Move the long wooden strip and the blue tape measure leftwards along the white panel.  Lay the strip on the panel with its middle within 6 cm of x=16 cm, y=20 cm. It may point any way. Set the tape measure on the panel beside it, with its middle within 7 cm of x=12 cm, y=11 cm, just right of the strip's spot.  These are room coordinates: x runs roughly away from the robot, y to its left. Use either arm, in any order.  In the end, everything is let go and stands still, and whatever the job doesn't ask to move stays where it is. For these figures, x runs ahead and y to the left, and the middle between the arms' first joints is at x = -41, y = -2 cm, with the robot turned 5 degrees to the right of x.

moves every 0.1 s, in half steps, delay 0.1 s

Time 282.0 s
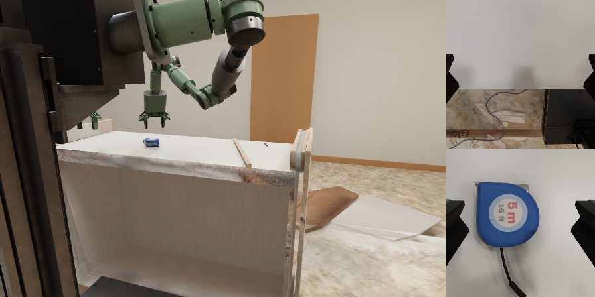C515 R415560583481586548593500536064e484519497 L333563579502600499595497470077e304540543

R618504441500510500490
R618506441497510499490
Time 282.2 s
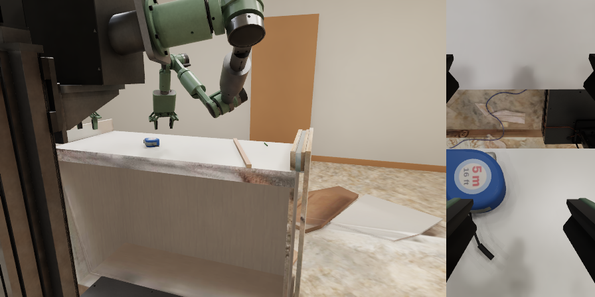C515 R428560577483586548595500533057e493526494 L333563579502600499595497470077e304540543

R616504442498508501492
R616504442500508500500e573548451
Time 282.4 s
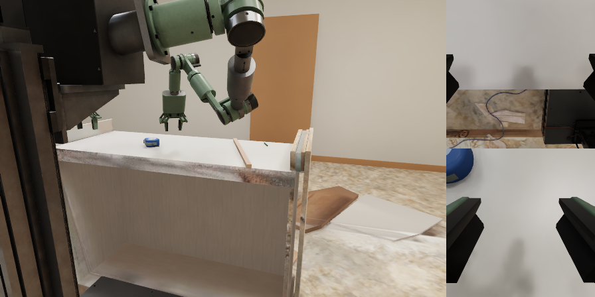C515 R443560569485586549596500529047e504533488 L333563579502600499595497470077e304540543

R617504439500510500500e569542448
R614504438500510500500
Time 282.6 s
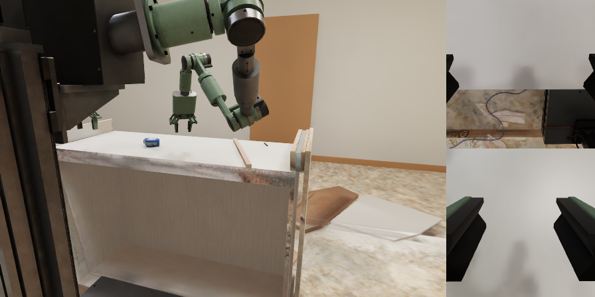C515 R453560564486586549596500526047e510536485 L333563579502600499595497470077e304540543

R617504439499510498500
R615502440500510500500
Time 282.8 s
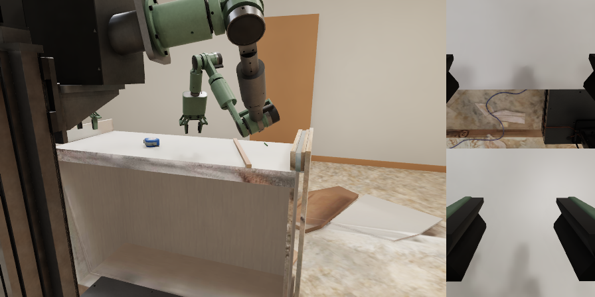C515 R465560557488586550597500523047e518540479 L333563579502600499595497470077e304540543

R615502440500508500500
R617504439498508501500
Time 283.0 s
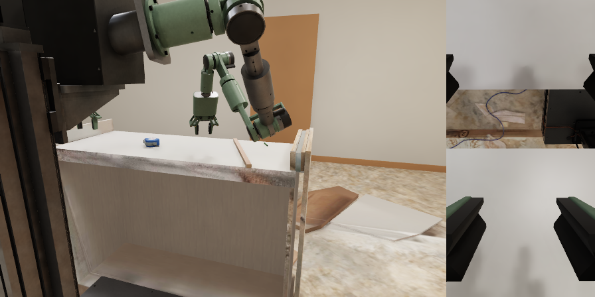C515 R477560551490586550598500520047e526542473 L333563579502600499595497470077e304540543

R615502440498510501500
R613504440499510498500
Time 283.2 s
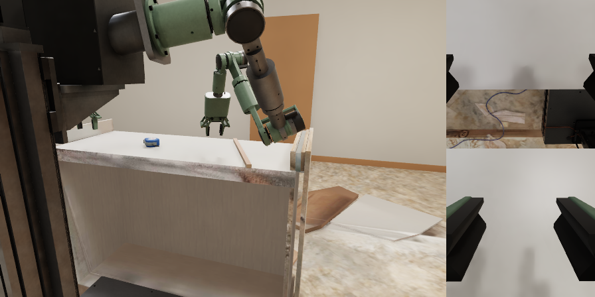C515 R490560544491586550599501516047e535544466 L333563579502600499595497470077e304540543

R613506440499508498500
R597520448500508500500
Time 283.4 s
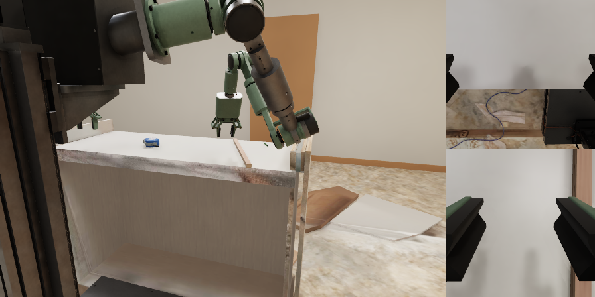C515 R505561536493586550599500512047e545544456 L333563579502600499595497470077e304540543

R581532457500508500500
R553536470
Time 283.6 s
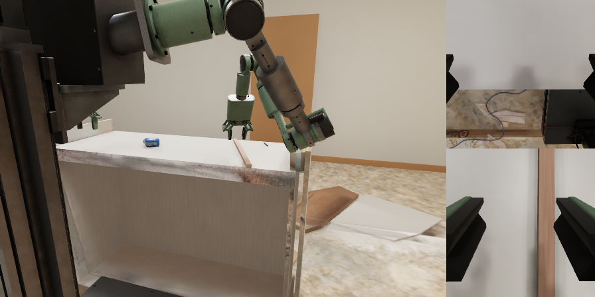C515 R512563533495586550600500510047e550545449 L333563579502600499595497470077e304540543

R534538481
R517522488
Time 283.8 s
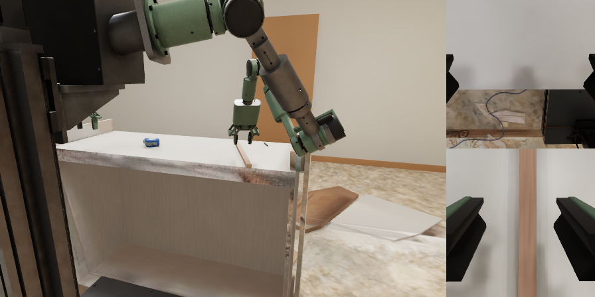C515 R516567530495586550600500509047e554545441 L333563579502600499595497470077e304540543

R505506496
Re492504501
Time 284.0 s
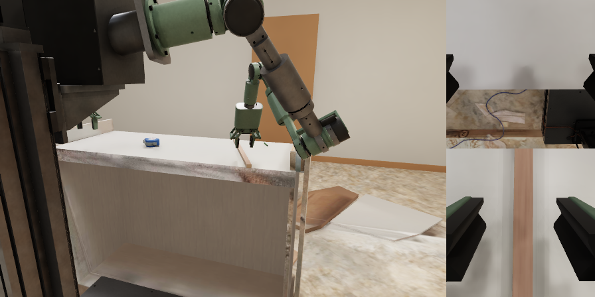C515 R518569528495587550600500509047e554546438 L333563579502600499595497470077e304540543

hold
hold
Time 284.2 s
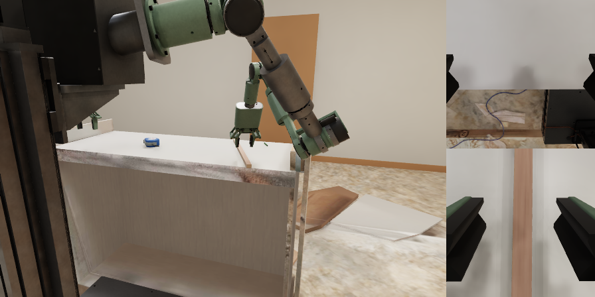C515 R518569529495586550600500509047e554546438 L333563579502600499595497470077e304540543

hold
hold
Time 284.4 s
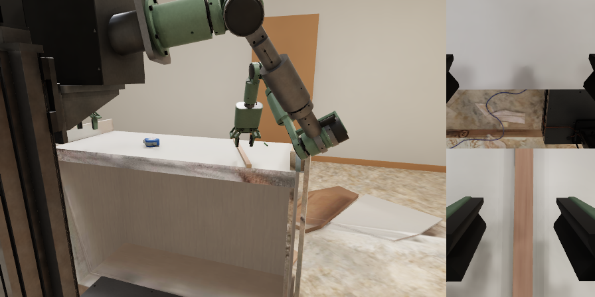C515 R518568529495586550600500509047e554546438 L333563579502600499595497470077e304540543

R502518499
R504538501498502501500
R506538498
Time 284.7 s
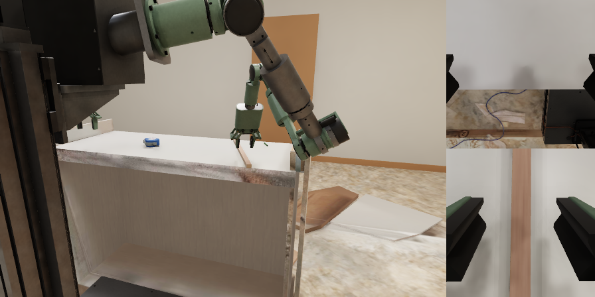C515 R518571529495586550600500509047e554546436 L333563579502600499595497470077e304540543

R502532499
R500526500
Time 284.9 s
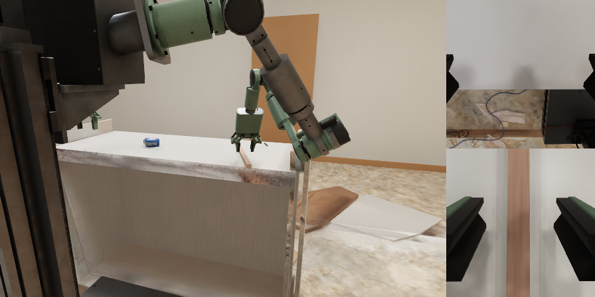C515 R519575529495587550600501508047e553547433 L333563579502600499595497470077e304540543

R499522498
R502520499
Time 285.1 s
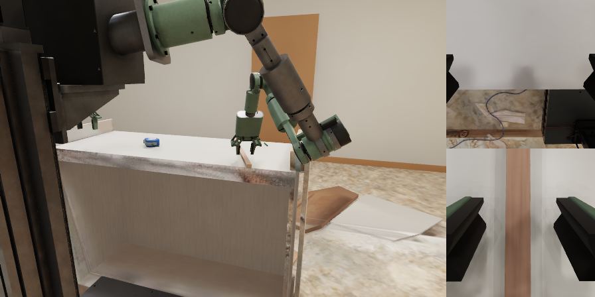C515 R519577529495587550600501508047e553548431 L333563579502600499595497470077e304540543

R502520499
R499510498500502500460
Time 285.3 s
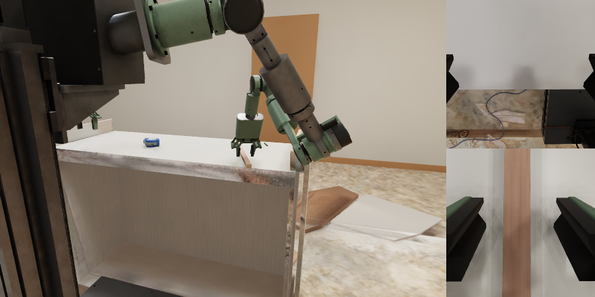C515 R519579529495587550600501508047e553548430 L333563579502600499595497470077e304540543

R497502499500502500460
R500500500500500500466
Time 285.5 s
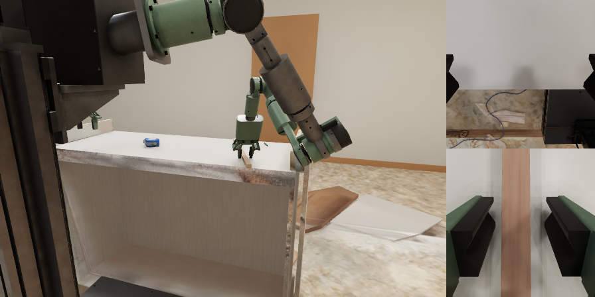C515 R519580529496587550600501507018e552548429 L333563579502600499595497470077e304540543

R500500500500500500483
R500500500500500500483
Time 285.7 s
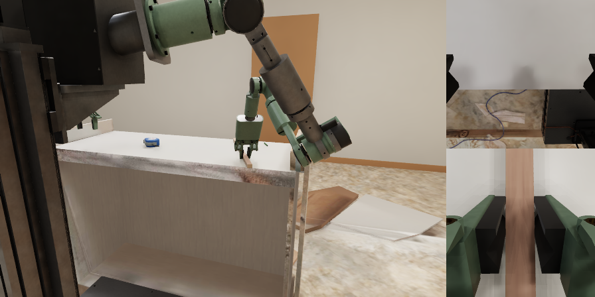C515 R519580529496587550600501507018e552548429 L333563579502600499595497470077e304540543

R500500500500500500483
R500486500
R500470500
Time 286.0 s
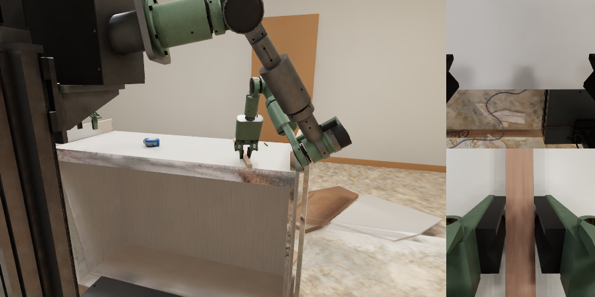C515 R519580529496587550600500507018e552548430 L333563579502600499595497470077e304540543

R500456500
R499444503
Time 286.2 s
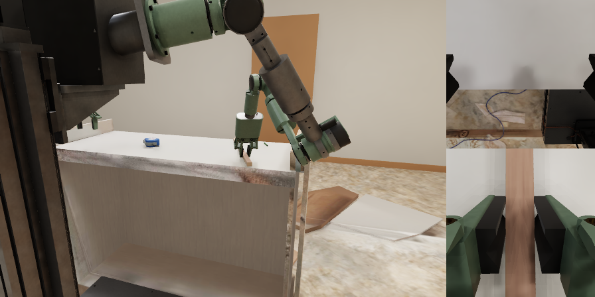C515 R519577528496587549600500507018e552548432 L333563579502600499595497470077e304540543

R501448504
R501456502
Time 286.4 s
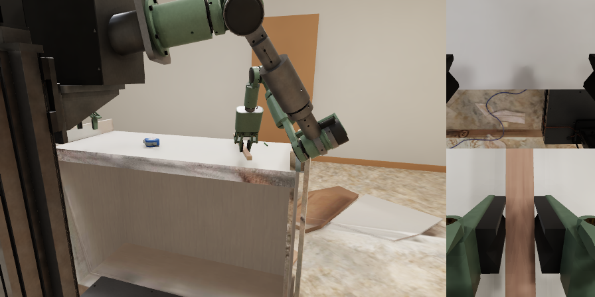C515 R519571528496587549600501507018e553547437 L333563579502600499595497470077e304540543

R501476502
R501494502
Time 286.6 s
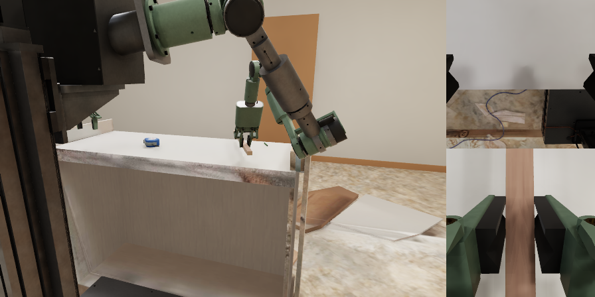C515 R519567529496587549600500507018e553546440 L333563579502600499595497470077e304540543

hold
hold
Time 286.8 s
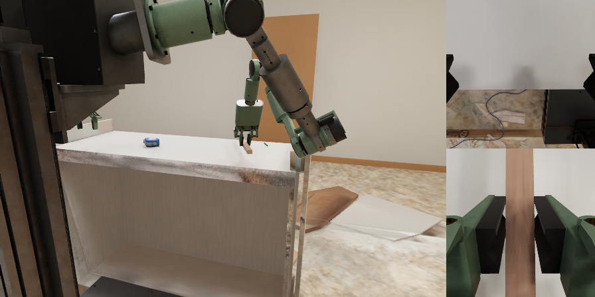C515 R519567529496587549600500508018e553546441 L333563579502600499595497470077e304540543

R473498509
R447498517500498500490
R422496525502494499490
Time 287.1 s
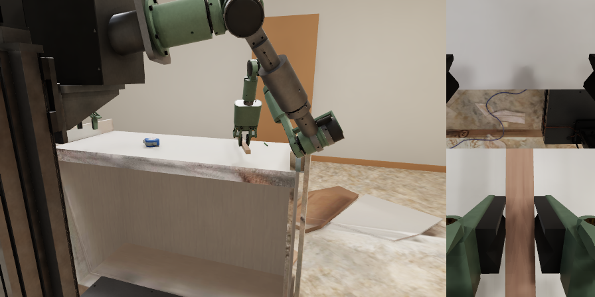C515 R513567530496587549600501508018e550546445 L333563579502600499595497470077e304540543

R407496530502494499490
R392496535500494500490
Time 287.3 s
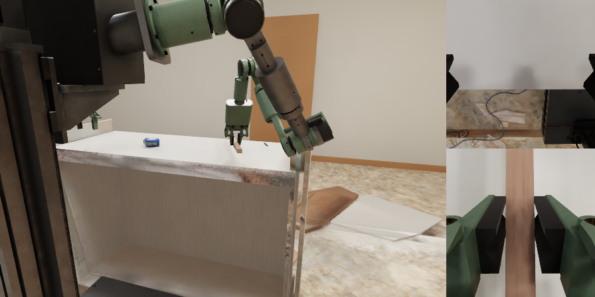C515 R506567532495587549600500510018e545547449 L333563579502600499595497470077e304540543

R381496536500494500490
R380492537502492499490
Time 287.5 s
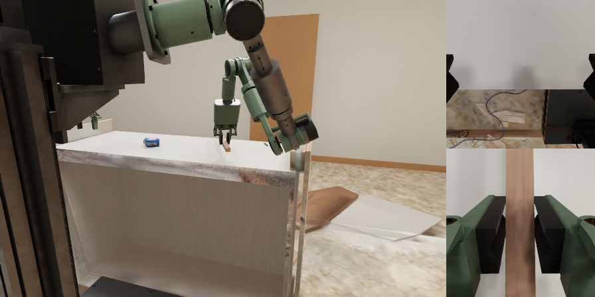C515 R491566537494587549599500512018e535548459 L333563579502600499595497470077e304540543

R380494537500492500490
R378494538500494500490
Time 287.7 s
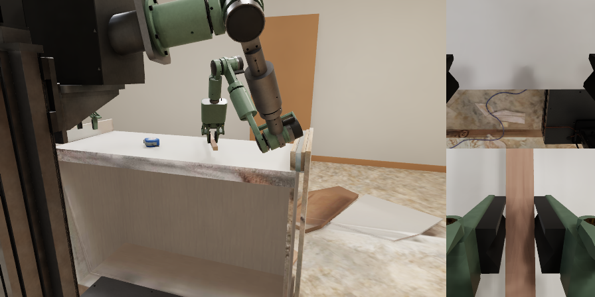C515 R482566540493587549599500514018e528547464 L333563579502600499595497470077e304540543

R378492538502494499490
R380494537503494501490
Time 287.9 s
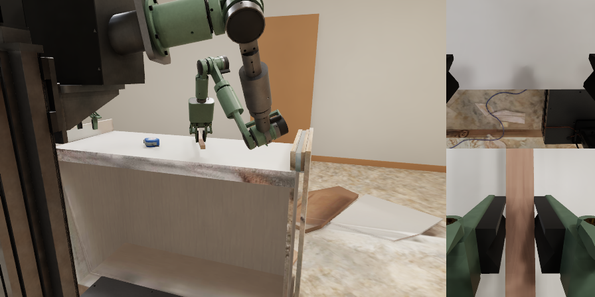C515 R469566544492587549599500516018e518546469 L333563579502600499595497470077e304540543

R380494537501492502490
R379494535500492500490
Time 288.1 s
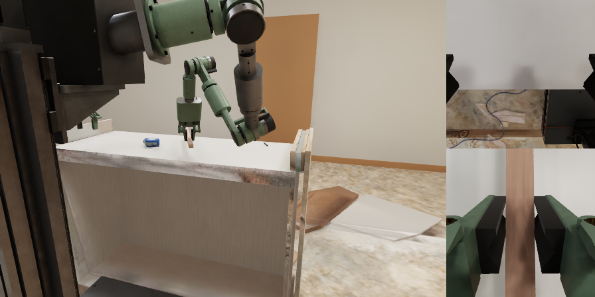C515 R453566549490587548598500519018e507544475 L333563579502600499595497470077e304540543

R380494537500494500490
R380494537500494500490
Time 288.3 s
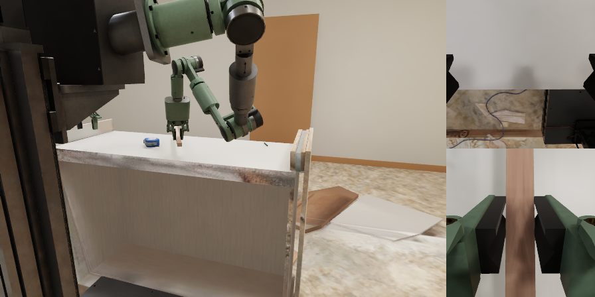C515 R443565552490587548598500521018e500541478 L333563579502600499595497470077e304540543

R379492535502494499490
R379494535502494499490e431450539
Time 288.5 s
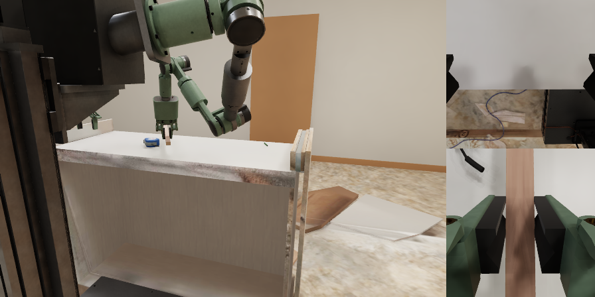C515 R430565556489587548597500523018e491537482 L333563579502600499595497470077e304540543

R379494535500492500490e431442539
R381496536500492500490
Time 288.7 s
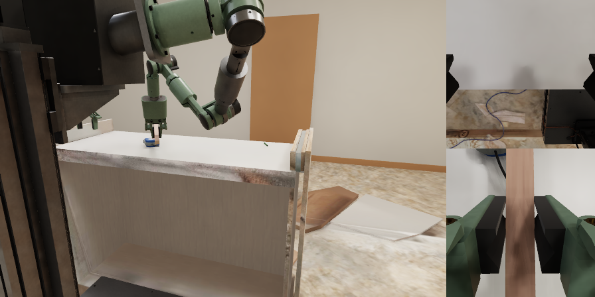C515 R417565561488587548597500524018e483532485 L333563579502600499595497470077e304540543

R383500536502494499490
R418532531
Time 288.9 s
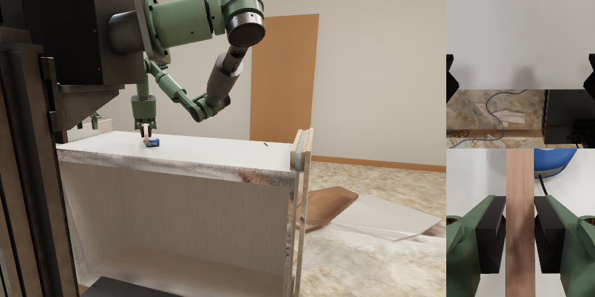C515 R405565564487587547596500527018e476526489 L333563579502600499595497470077e304540543

R454560527
R481560521
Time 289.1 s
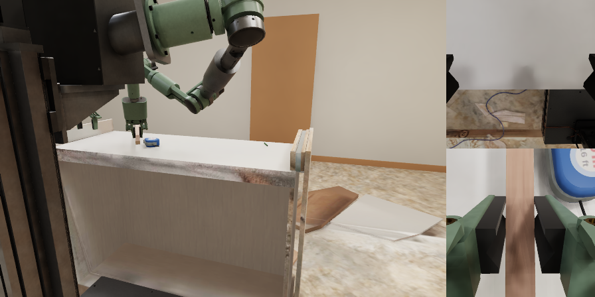C515 R396572568486587548596500528018e473520493 L333563579502600499595497470077e304540543

R496550514
R499536509
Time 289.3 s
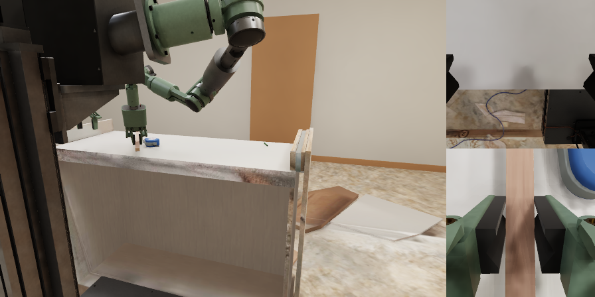C515 R395576569486587548596500528018e473519493 L333563579502600499595497470077e304540543

R499524504
R499510503500498500519
